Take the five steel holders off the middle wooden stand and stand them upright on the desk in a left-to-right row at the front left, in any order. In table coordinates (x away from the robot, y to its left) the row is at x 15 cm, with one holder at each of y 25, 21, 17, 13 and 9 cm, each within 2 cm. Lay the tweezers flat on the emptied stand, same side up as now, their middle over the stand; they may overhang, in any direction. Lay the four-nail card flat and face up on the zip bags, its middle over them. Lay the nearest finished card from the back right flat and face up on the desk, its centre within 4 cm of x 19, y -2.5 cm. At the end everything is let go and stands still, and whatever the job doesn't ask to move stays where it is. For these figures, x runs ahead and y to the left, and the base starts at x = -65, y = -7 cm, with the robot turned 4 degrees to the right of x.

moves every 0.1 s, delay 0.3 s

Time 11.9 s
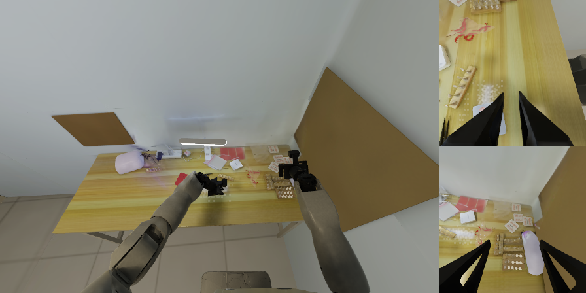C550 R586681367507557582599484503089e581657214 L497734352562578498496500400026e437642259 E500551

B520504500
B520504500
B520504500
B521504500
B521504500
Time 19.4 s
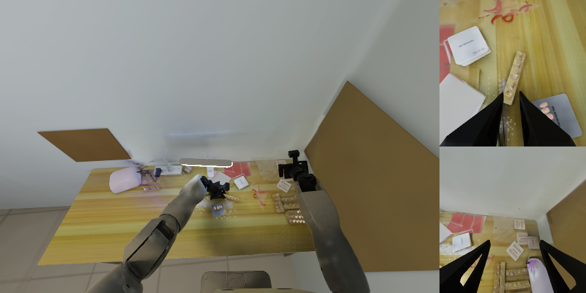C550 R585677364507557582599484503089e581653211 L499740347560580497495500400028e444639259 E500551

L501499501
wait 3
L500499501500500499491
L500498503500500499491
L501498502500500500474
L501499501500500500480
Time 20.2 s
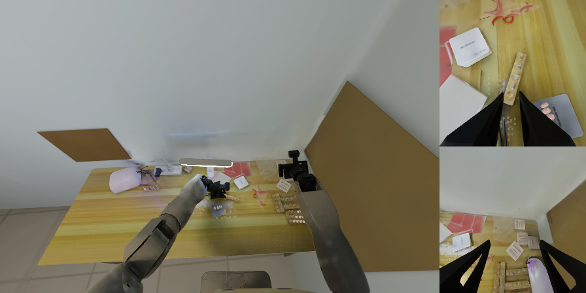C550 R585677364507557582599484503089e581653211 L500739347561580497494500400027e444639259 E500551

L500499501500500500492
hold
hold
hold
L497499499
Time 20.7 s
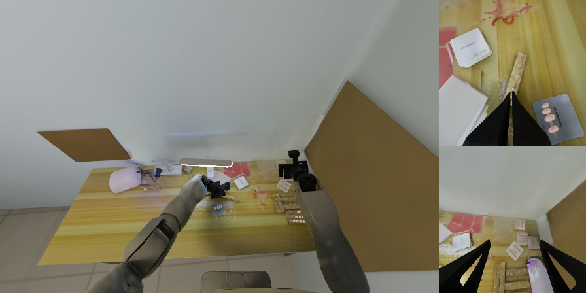C550 R585677364507557582599484503089e581653211 L500739348561579497494501400003e444639259 E500551

L494498498
L494498498
L489495498
L487492496
L490495496
L493500497
L497502498
L498501498
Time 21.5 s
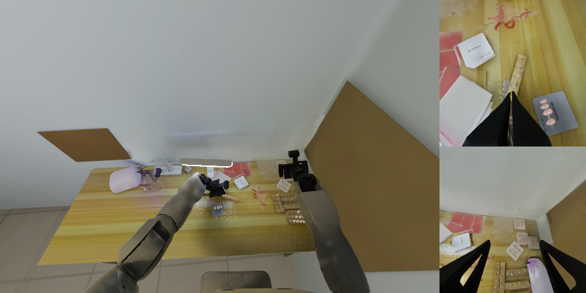C550 R585677364507557582599484503089e581653211 L498735348561579497493502400003e441639258 E500551

L498501498
L499501498
hold
hold
hold
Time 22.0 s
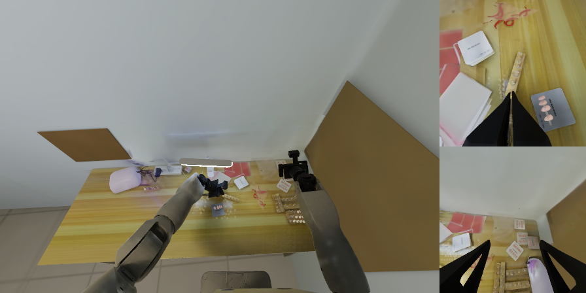C550 R585677364507557582599484503089e581653211 L497735347561579497493502400003e439639257 E500551

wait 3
L491500495
L482500490
L470502483
L463504479
L466504480
L468503480
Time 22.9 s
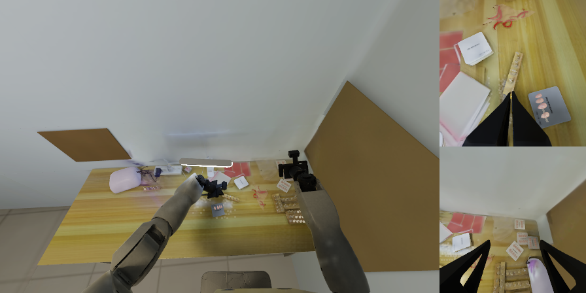C550 R585677364507557582599484503089e581653211 L495734346561579498493502400003e436639255 E500551

L468501481
L472500482
L467502481
L466502479
L470502481
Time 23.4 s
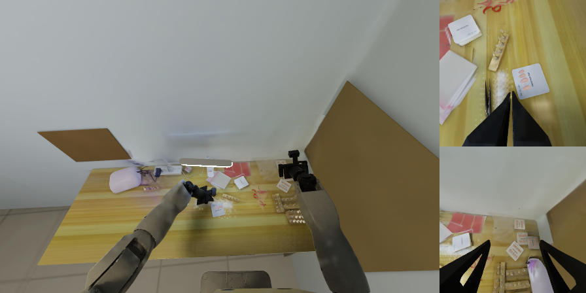C550 R585677364507557582599484503089e581653211 L479735337561579497494502400003e424639245 E500551

L468502480
L468501480
L470501481
L467502480
L468501480
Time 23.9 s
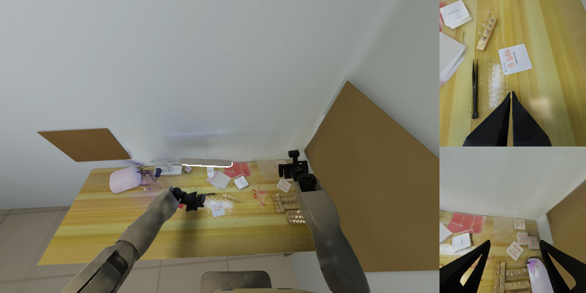C550 R585677364507557582599484503089e581653211 L465735328561579497494501400003e414638237 E500551

L471501482
L469501481
L471501482
L473501483
L480501488
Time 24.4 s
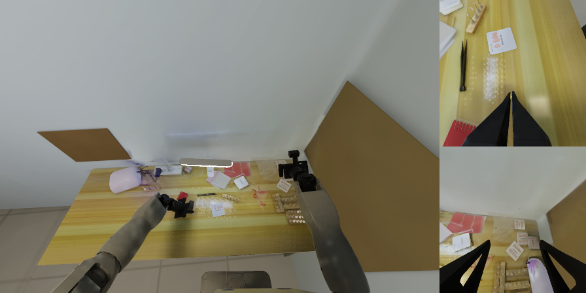C550 R585677364507557582599484503089e581653211 L450736319561579497494501400003e405635230 E500551

L486503491
L489505493
L490506494
L490507493
L491506494
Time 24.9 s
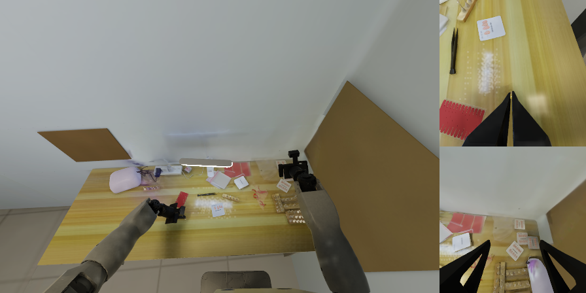C550 R585677364507557582599484503089e581653211 L441736313561580497493501400003e399632225 E500551

L492505496
L494506498
L497507499
L499508500
L500505500
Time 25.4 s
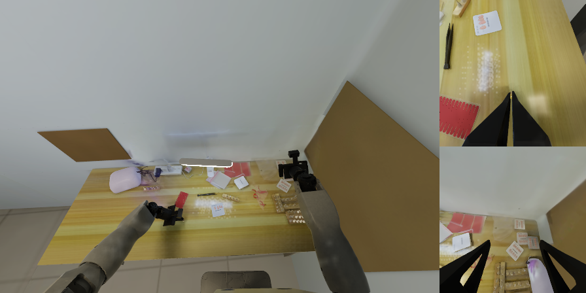C550 R585677364507557582599484503089e581653211 L438738311561579497493501400003e399632224 E500551

L502503500
L503501500
L502501501
hold
hold
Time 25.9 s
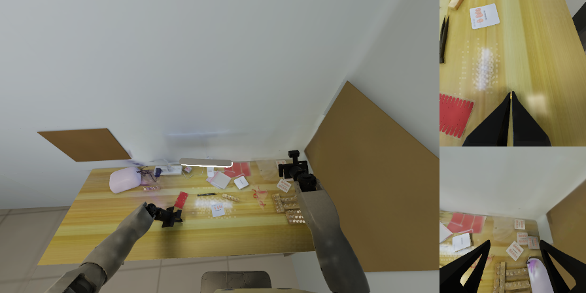C550 R585677364507557582599484503089e581653211 L436741310561580497494500400003e400632224 E500551

hold
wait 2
L500500499500500500523
L500500500500500500523
L500500499500500500519
hold
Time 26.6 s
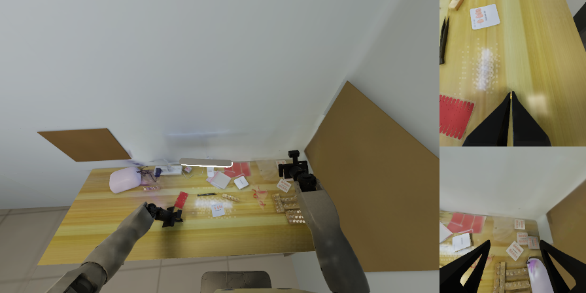C550 R585677364507557582599484503089e581653211 L436741310561579497494501400005e400633224 E500551

hold
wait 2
L500490500
L500480501
L513480508
L520487513
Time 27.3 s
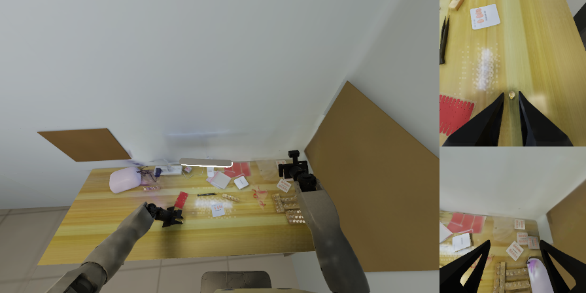C550 R585677364507557582599484503089e581653211 L436740310561579497494501400025e400633224 E500551

L523492513
L533495515
L536496519
L533498518
L534498518
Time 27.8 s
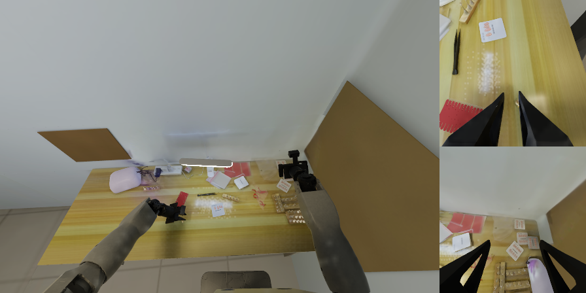C550 R585677364507557582599484503089e581653211 L443734314560580497494501400025e400632225 E500551

L533499518
L530499517
L533498518
L533499519
L531499517
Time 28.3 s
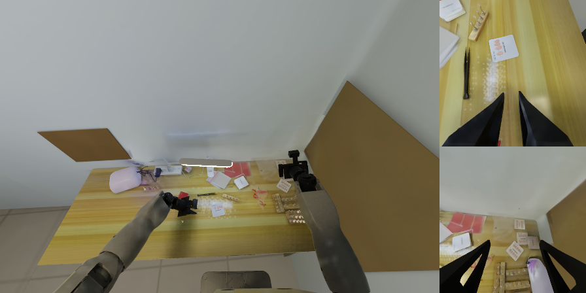C550 R585677364507557582599484503089e581653211 L458734322561579497494501400025e408636231 E500551

L534498518
L534498519
L531499517
L534497518
L534498518
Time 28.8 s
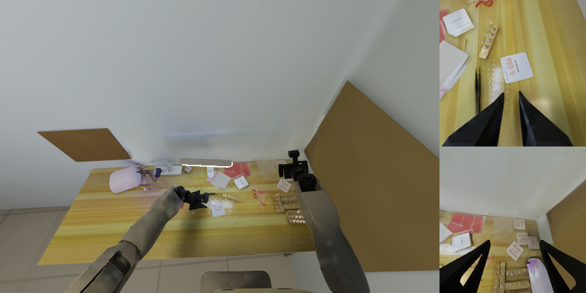C550 R585677364507557582599484503089e581653211 L473733331561579497494501400025e417639238 E500551

L532499518
L531498517
L526498515500499501500
L522498513
L519499510
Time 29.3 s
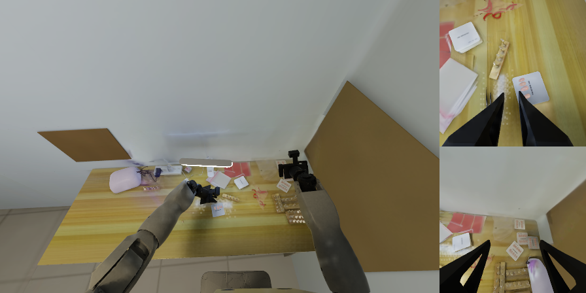C550 R585677364507557582599484503089e581653211 L487733338561579497494501400025e428640246 E500551

L514500508
L511500506
L509500505
L508500505
L508500504
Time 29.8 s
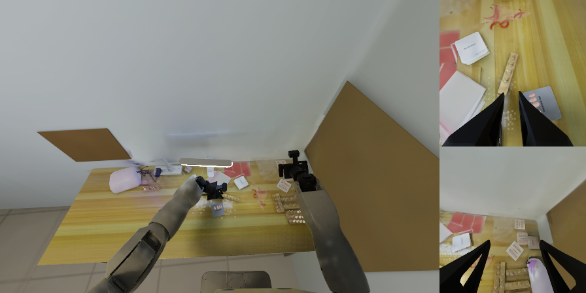C550 R585677364507557582599484503089e581653211 L496733343560580497494501400025e435640252 E500551

L508499505
L508499505
L506499504
L504500502
hold
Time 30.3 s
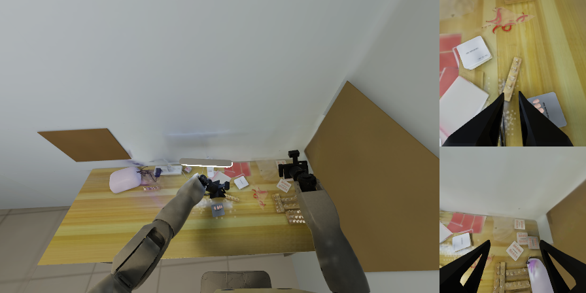C550 R585677364507557582599484503089e581653211 L500733345560580497494501400025e438640254 E500551

hold
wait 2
L503505500
L505508501
L506509500
L506504501
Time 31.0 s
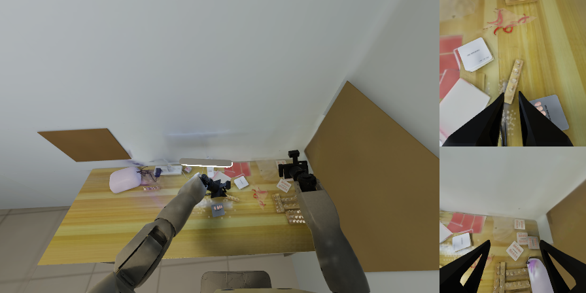C550 R585677364507557582599484503089e581653211 L501733346560580497495501400025e440640255 E500551

L504503501
L503504502
L504506501499500499500
L505506500
L506504501
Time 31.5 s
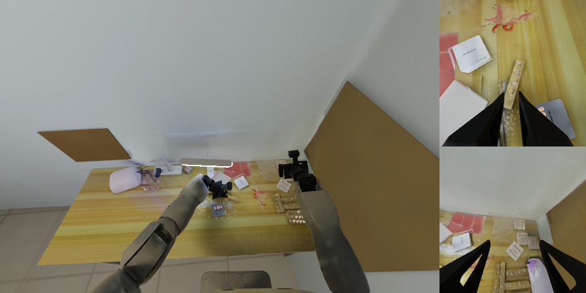C550 R585677364507557582599484503089e581653211 L503736346560580497495500400025e443640256 E500551

L504501501
L502499501
hold
hold
L499499500500500500474
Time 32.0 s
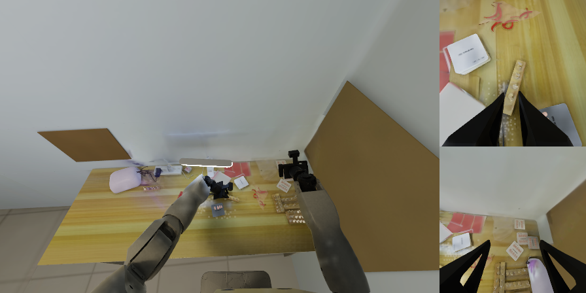C550 R585677364507557582599484503089e581653211 L504739346560580496495499400025e446640258 E500551

L500499500500500500474
L499500500500500500486
hold
hold
hold
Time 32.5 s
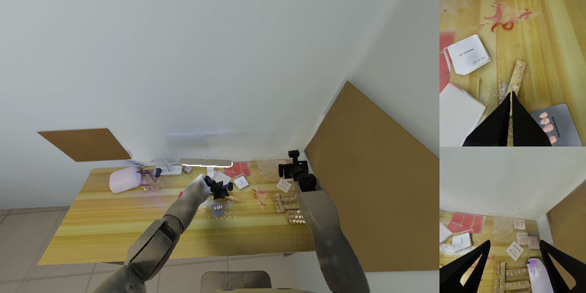C550 R585677364507557582599484503089e581653211 L504739346561579496495499400003e446640258 E500551

L496494499
L492488499
L492490500
L492497500
L496502497
L499502497
hold
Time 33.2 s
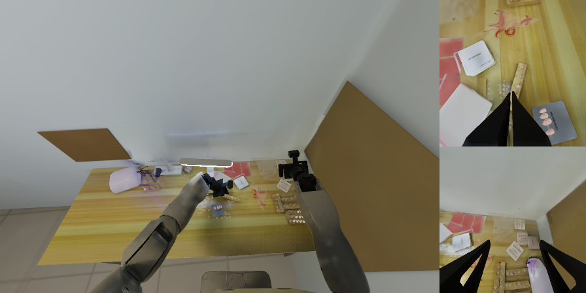C550 R585677364507557582599484503089e581653211 L504734348561579497494501400003e443640257 E500551

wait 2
L492500495
L484500490
L472502483
L463504479
L467504482
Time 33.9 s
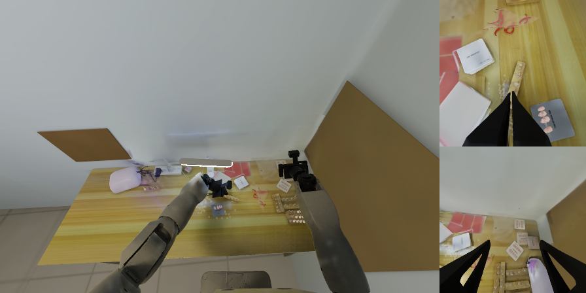C550 R585677364507557582599484503089e581653211 L503734346561579497494501400003e441640256 E500551

L469503482
L469501481
L474499484
L469502481
L466502480
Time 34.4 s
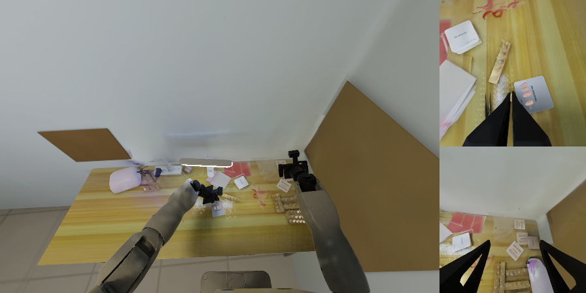C550 R585677364507557582599484503089e581653211 L489735338560580497495500400003e430641247 E500551

L471501482
L469502482
L469501481
L473500483
L468502481
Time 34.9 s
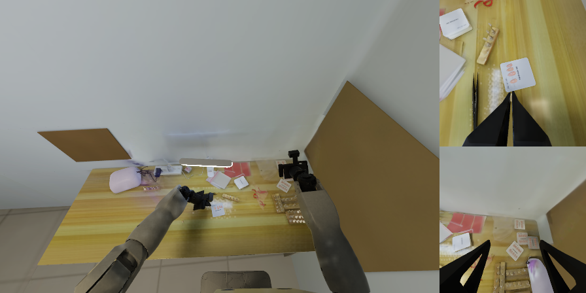C550 R585677364507557582599484503089e581653211 L475735329560580497495500400003e419640238 E500551

L468501480
L472500483
L470502482
L473500484
L476500485
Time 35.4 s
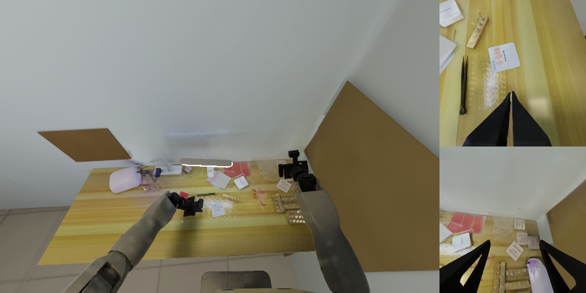C550 R585677364507557582599484503089e581653211 L463735321561580497494500400003e410638230 E500551

L480501488
L486503492
L490505495
L491506496
L490506495
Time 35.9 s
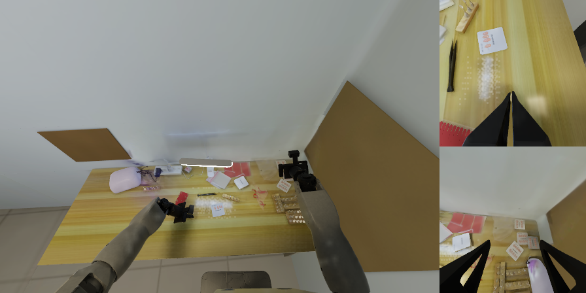C550 R585677364507557582599484503089e581653211 L452736314560580496494499400003e404635225 E500551

L491505495
L492505497
L495506499
L497507500
L499507501
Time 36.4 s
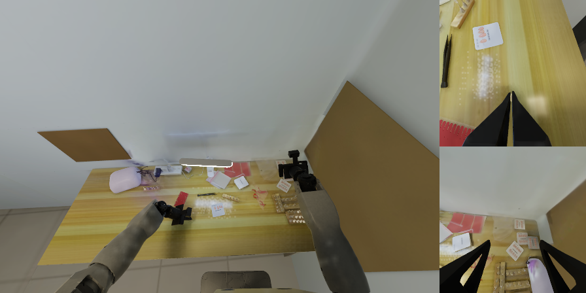C550 R585677364507557582599484503089e581653211 L449738311560580496494500400003e403635223 E500551

L500504501
L501502501
hold
hold
hold
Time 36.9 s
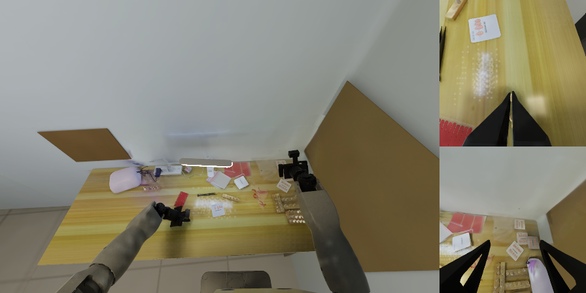C550 R585677364507557582599484503089e581653211 L447741310560580496495499400003e404635223 E500551

L501500501501500500524
L501500501501500500524
L501500500500500500518
hold
hold
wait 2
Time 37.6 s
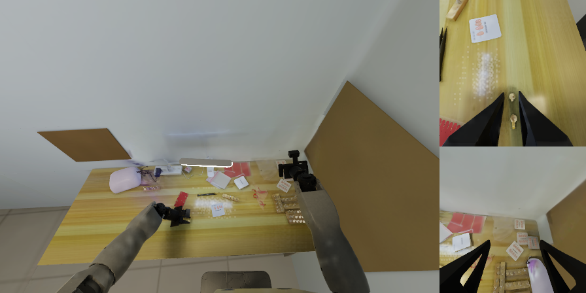C550 R585677364507557582599484503089e581653211 L447741311560580497495500400025e404635223 E500551

L500491500
L499482500
L513480507
L518484514
L518491512
L527495513
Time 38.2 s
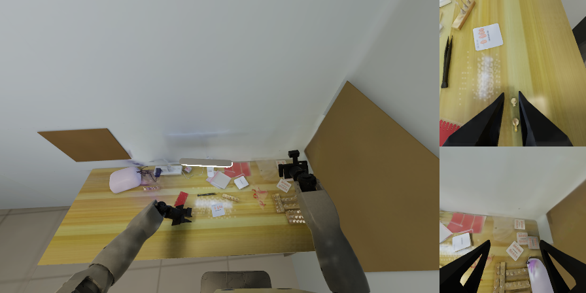C550 R585677364507557582599484503089e581653211 L449736312561579497494501400025e403635223 E500551

L531497517
L529498517
L531498517501500500500
L530499518
L526499516
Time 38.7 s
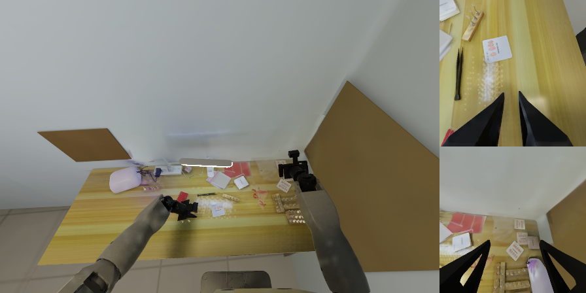C550 R585677364507557582599484503089e581653211 L459734318560580497495500400025e406636226 E500551

L530498518
L530499519
L527500516
L531498517500500501500
L531499518
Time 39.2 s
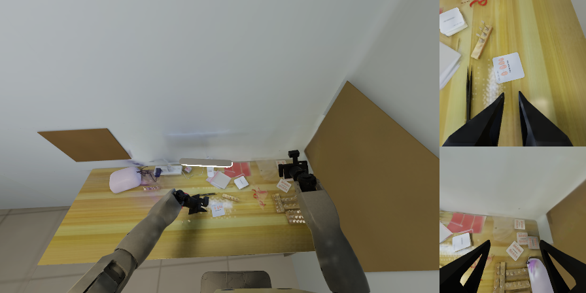C550 R585677364507557582599484503089e581653211 L472733325560580497495501400025e415640233 E500551

L527499517
L530497518
L530498518
L526500516
L527498515
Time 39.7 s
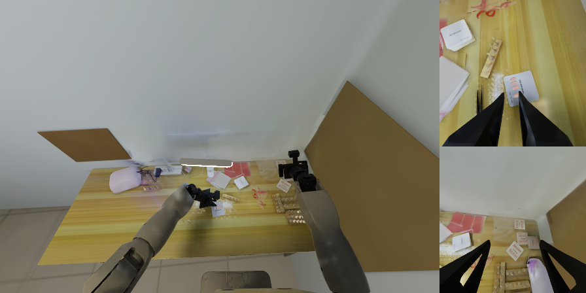C550 R585677364507557582599484503089e581653211 L486733333559580497495500400025e425642241 E500551

L522499514
L518500512
L516499510
L512499508
L509500506
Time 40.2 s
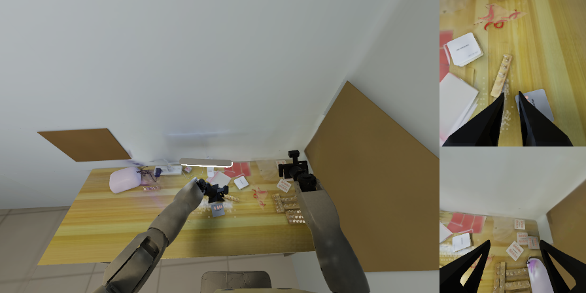C550 R585677364507557582599484503089e581653211 L498733339559580497495500400025e435642248 E500551

L507500505501500501500
L506500505
L507500504
L507500505
L506500505
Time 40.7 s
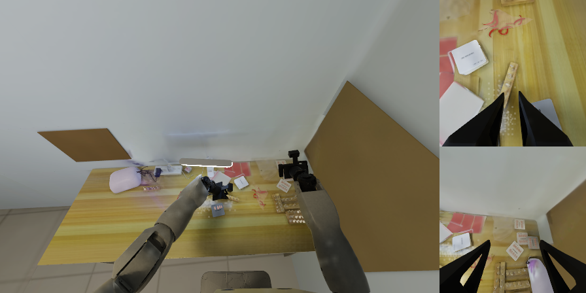C550 R585677364507557582599484503089e581653211 L503733342559581497495501400025e439642251 E500551

L504500503
hold
hold
hold
hold
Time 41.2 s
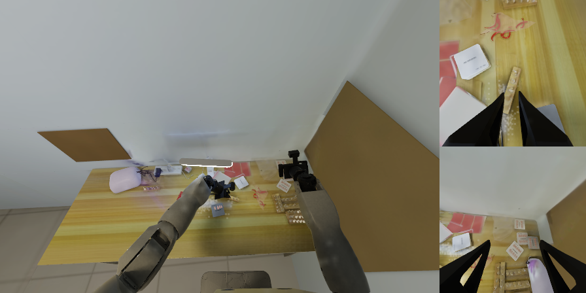C550 R585677364507557582599484503089e581653211 L506732344559581498495501400025e442641253 E500551

L502507500
L506512501
L509514500
L511510500
L508507501
L504503502500501500474
L502500501500501500474
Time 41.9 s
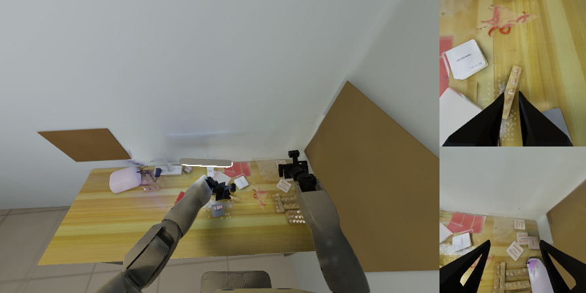C550 R585677364507557582599484503089e581653211 L508737344558581498495500400025e445641254 E500551

L501499501500500500487
hold
hold
hold
L497493499
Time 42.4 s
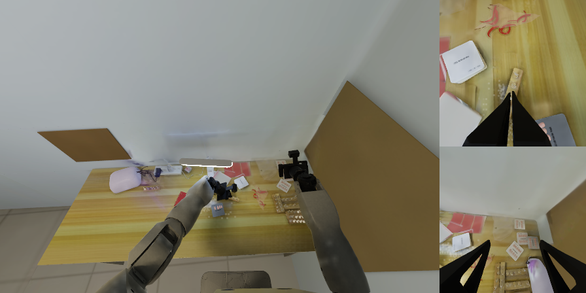C550 R585677364507557582599484503089e581653211 L509739344558581497495500400003e447641256 E500551

L493487499
L494489500
L490498501
L493503498
L497502498
L498501498
L498501499
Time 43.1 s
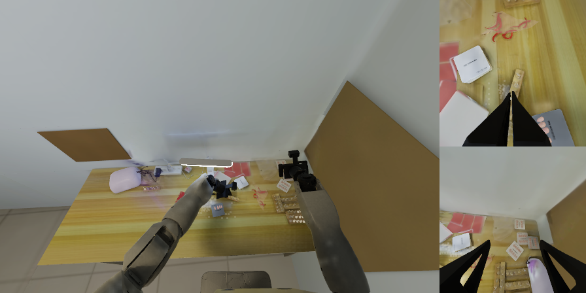C550 R585677364507557582599484503089e581653211 L509734346559581498494502400003e445641255 E500551

L498501499
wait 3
L491500495
L483500489
L472502482
L464503479
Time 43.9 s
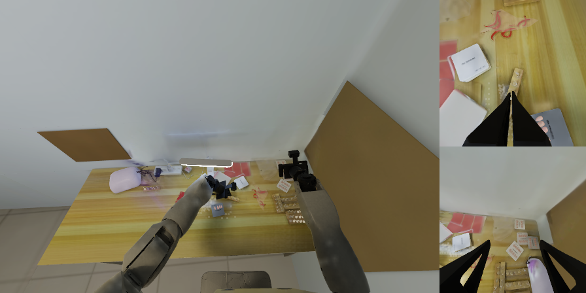C550 R585677364507557582599484503089e581653211 L508735345559581498494501400003e443641254 E500551

L468502481
L470501482
L470500481
L473499483
L469502480
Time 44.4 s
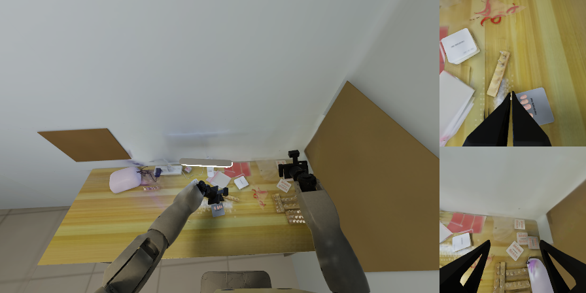C550 R585677364507557582599484503089e581653211 L495735337558581498495501400003e433642246 E500551

L468501479
L472500481
L470501481
L469500481
L472499482
